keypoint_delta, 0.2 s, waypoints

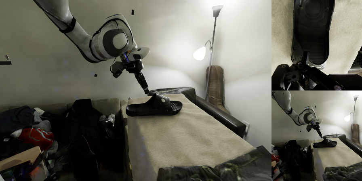R 40 213 614, 35 92 19, -20 -12 97, 87. Camera 455, -1 34 94, 100 3 0

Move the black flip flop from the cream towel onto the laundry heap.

R504498504503499500504498500
